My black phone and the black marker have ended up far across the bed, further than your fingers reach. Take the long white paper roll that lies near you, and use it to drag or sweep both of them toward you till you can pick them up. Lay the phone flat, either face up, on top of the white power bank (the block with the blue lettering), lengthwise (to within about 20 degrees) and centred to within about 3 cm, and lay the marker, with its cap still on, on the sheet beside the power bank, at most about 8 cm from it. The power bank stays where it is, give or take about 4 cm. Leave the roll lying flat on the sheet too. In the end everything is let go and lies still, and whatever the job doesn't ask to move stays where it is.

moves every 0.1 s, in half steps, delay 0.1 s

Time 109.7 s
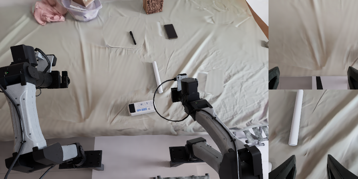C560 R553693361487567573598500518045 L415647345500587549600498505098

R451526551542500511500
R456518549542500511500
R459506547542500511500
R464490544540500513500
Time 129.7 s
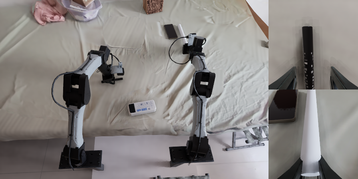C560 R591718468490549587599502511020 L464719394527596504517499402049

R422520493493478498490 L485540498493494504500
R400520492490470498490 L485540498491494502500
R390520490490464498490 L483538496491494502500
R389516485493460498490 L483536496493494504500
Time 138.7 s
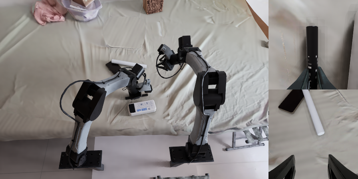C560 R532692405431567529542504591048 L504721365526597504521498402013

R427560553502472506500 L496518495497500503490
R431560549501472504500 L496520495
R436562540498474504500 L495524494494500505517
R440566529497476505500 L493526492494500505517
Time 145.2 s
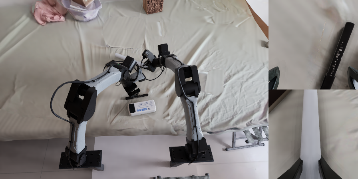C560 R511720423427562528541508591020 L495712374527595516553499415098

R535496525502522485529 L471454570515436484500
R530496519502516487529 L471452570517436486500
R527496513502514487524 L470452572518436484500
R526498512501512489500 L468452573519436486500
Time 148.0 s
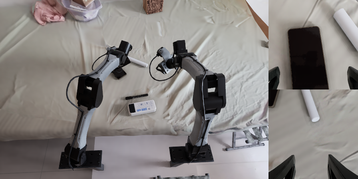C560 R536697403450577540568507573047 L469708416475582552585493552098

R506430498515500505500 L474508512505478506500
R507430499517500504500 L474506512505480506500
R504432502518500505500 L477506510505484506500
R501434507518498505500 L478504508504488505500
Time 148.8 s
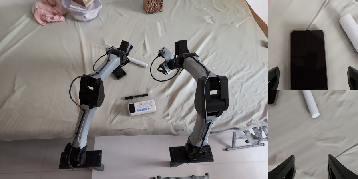C560 R538695400451578540570507572047 L467709417471581551581492559098

R498442513518498505500 L484502506504494505500
R495454512515496505500 L488502505503496503500
R492474509510496505500 L494500502
R494490508504496505500
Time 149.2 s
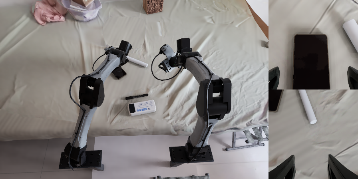C560 R538689401450574545570503572047 L465709418468580551579493561098

R495496507
R498498507 L504502502
R498502504 L503502500
R500506503 L503502500
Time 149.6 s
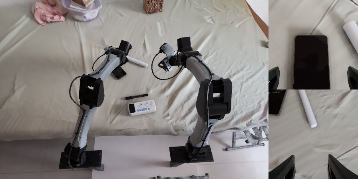C560 R537687402448572546569503573047 L465709418467579551579493561098

R500508500 L503504500
R500508500 L502504499
R500510500 L502504499
R500510500 L502504499
R500510500 L500504497
R502510499 L500504497
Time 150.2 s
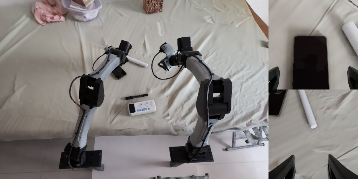C560 R537686402448572546569503573047 L465709418467579552579492561098

R502508499 L500504497
R502504499
hold
hold
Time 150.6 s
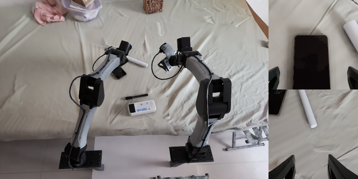C560 R537687402448573545568503573047 L465710418467579551579493561098

hold
L509506498498498501500
L516512497
L513530494494496502500
L508542491490498504500
L505542490491498505500
L502536490491498505500
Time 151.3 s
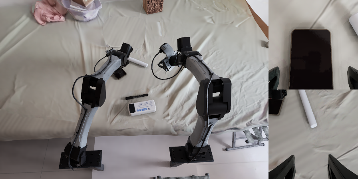C560 R537687402448573545568503573047 L465716417466581548578496562098

L501526492494498502500
L502518493495498504500
L502512493
L502518493495498504500
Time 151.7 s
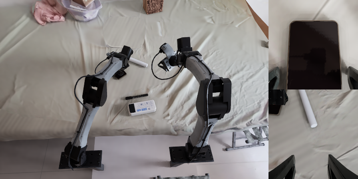C560 R537687402448573545568504573047 L465721417465582545578499562098

L501524492494500502500
L501528492493500504500
L501528489493500504500
L501526489493500504500
L499528487493500504500
L499526487493500504500
L499528487493500504500
L499528487493500504500
L499526487491500502460
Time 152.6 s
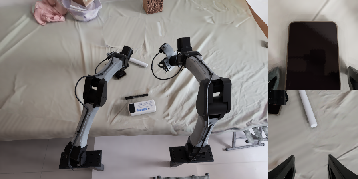C560 R537687402448573545568504573047 L465721417464581546578499563098

L499526487491500502460
L497524487490500501460
L497524484489502502460
L495524486490500501460
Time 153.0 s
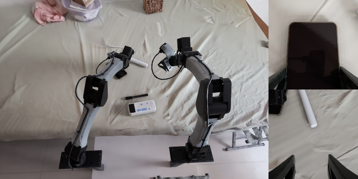C560 R537687402448573545568504573047 L466721418464580547578498563072

L495524486490500501460
L499512480490502501490
L503498473490504501490
L513482460489520502490
L519464446489538502490
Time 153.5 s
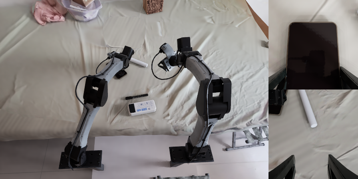C560 R537687402448573545568504573047 L466721418463580548578498563073

L530452434490552501490
L543438433490562501490
L555428444496566495490
L564418452501568492490
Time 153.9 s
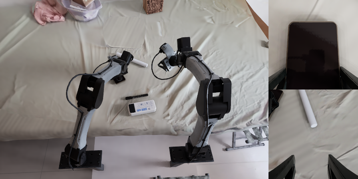C560 R537687402448573545568504573047 L466720407468582548588506547073

L568410456506570489490
L571404459509570486490
L573398462514568485490
L573392468518568484490
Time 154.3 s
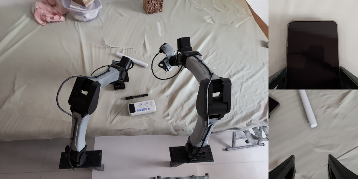C560 R537687402448573545568504573047 L471719394483587547598509519073

L573386471521566482490
L574380475524566482490
L574378478527564479490
L575376480528564478490
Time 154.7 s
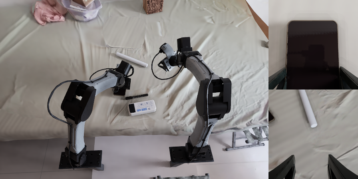C560 R537687402448573545568504573047 L477717383499590544599507489072

L575380477528564478490
L575382474528564478490
L576384471527564476490
L576388468527564476490
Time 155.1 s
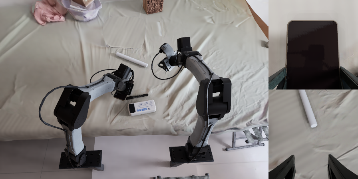C560 R537687402448573545568504573047 L484714374515590540592502461072

L575390467527564476490
L575392464526566475490
L575396461524566476490
L574398457523566475490
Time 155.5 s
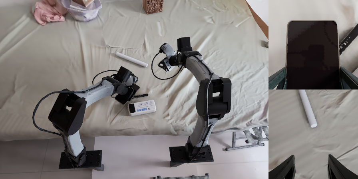C560 R537687402448573545568504573047 L490711366528590534578499437072

L573404450521566476490
L570408444519566476490
L558410466520550477490
L553414470519546476490
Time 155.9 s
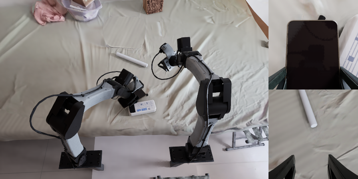C560 R537687402448573545568504573047 L497709357539589523557496418072

L550416472519542476490
L550418469519542476490
L547416478519534476490
L544418483519530473490
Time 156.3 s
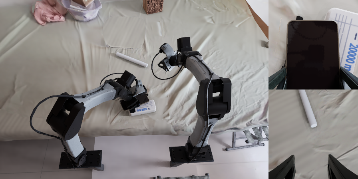C560 R537687402448573545568504573047 L501709351543589515542495410072

L540420489519526473490
L539422490517526474490
L543420492519526473490
L543420492519524473490
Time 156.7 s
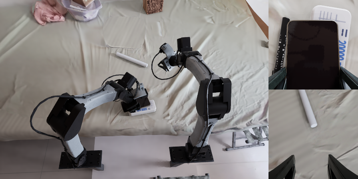C560 R537687402448573545568504573047 L502710348545589510534494406072

L543422492517524474490
L540424491517524474490
L539422496516520476490
L535424501516514476490
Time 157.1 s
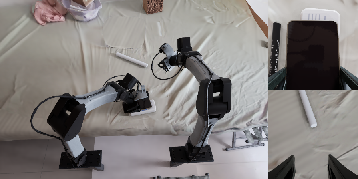C560 R537687402448573545568504573047 L504710345546588507526494404072

L532424504516512476490
L533422508516510476490
L532422509516510476490
L531424508515508474490
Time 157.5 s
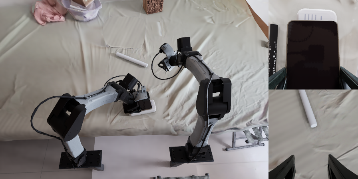C560 R537687402448573545568504573047 L505710345546588506524494403072

L529426509514508477490
L526434512514504480490
L519454513511502485490
L513476512508500491490
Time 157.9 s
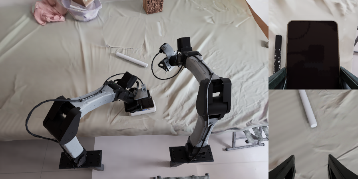C560 R537687402448573545568504573047 L507702345554584508520496402072

L507492508
L501500504
hold
hold
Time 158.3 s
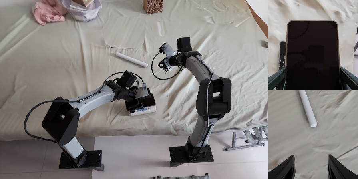C560 R537687402448573545568504573047 L509700346557582509520498402072

hold
hold
L499528498
L497554497
L496572495
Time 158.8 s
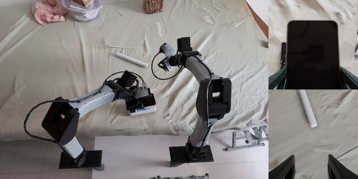C560 R537687402448573545568504573047 L509700346557581511520499402072

L494584490497500505490
L498574494497500505490
L497566497497500505490
L496554498
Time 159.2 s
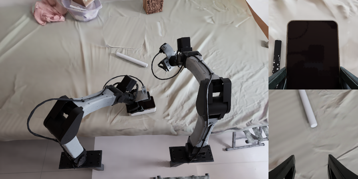C560 R537687402448573545568504573047 L509708345558581511519499402072

L493552498497498505490
L492546497495498507490
L491542492494498508490
L491540492494498508527
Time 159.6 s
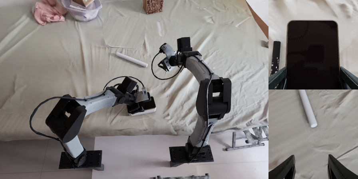C560 R537687402448573545568504573047 L510710346559580512519500402072

L489538491494498508527
L488538492494498508524
L484542488491498511500
L483542486491498511500
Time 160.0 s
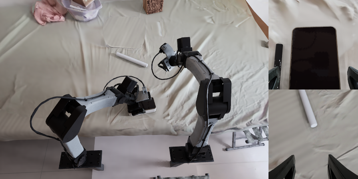C560 R537687402448573545568504573047 L511710347560579513519501402098

L484536488491498511500
L490478498503498500500
L501422510513498491500
L499392511513498491500
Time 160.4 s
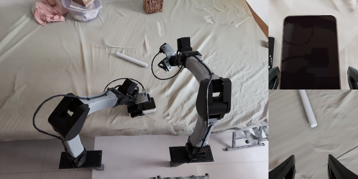C560 R537687402448573545568504573047 L509713345557581510519499402098

L498374510512500489500
L492376509508500493500
L483386502
L475396493
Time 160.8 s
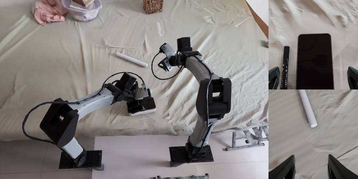C560 R537687402448573545569504573047 L510698347560578514520503402098

L470396489
L475420490
L482444492
L486468491
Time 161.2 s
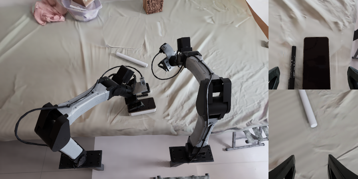C560 R537687402448573545569504573047 L508687347560579515520503402098

L490476495
L494472500505502496500
L496470501506502495500
L498470501506502495500
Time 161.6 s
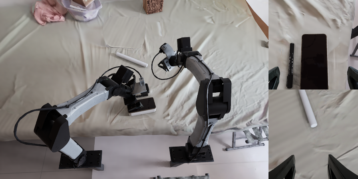C560 R537687402448573545569504573047 L506687345558580513520501402098

L501472502505502493500
L501482502
L501494502
hold
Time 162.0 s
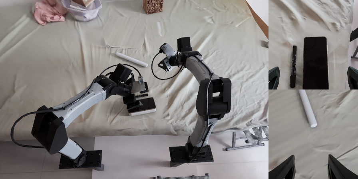C560 R537687402448573545569504573047 L506683346561578515519503402098

hold
hold
hold
hold
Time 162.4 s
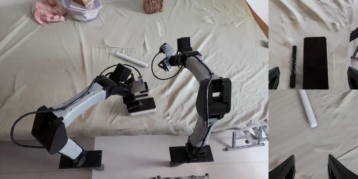C560 R537687402448573545569504573047 L506683346561578514519503402098

hold
hold
hold
hold
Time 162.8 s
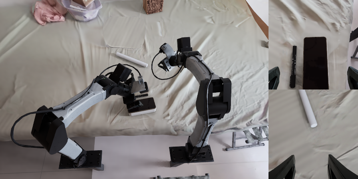C560 R537687402448573545569504573047 L506683346561578514519503402098

hold
hold
hold
hold
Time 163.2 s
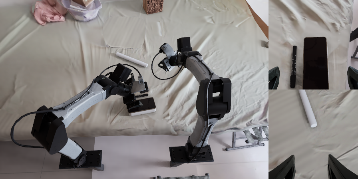C560 R537687402448573545569504573047 L506683346561578514519503402098

done
